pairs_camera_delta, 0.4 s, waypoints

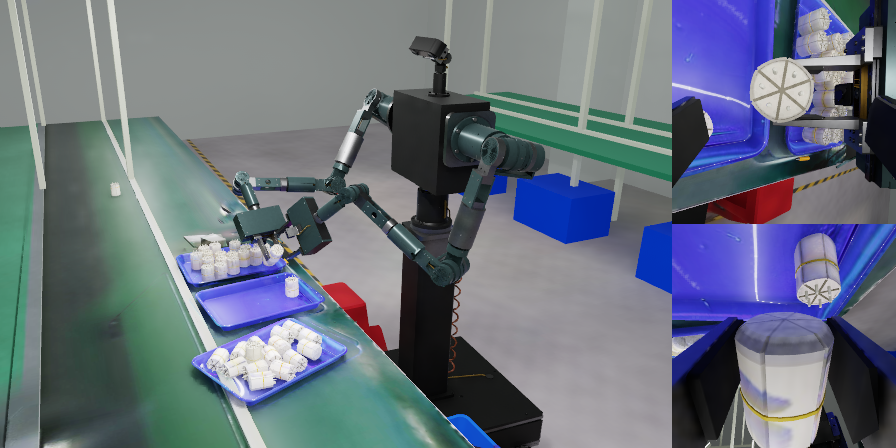R -197 95 1929, 39 87 -31, 84 -19 51, 37. L -152 60 1879, -65 49 58, -38 -87 31, 80. Camera 884, 0 -94 -34

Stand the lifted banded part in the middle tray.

R: position x=+3 y=+0 z=-2 rotation rx=-0.3 ry=-0.3 rz=-0.3 grip=-11 | L: position x=-30 y=+26 z=+22 rotation rx=-0.2 ry=+0.0 rz=-0.1 grip=-22
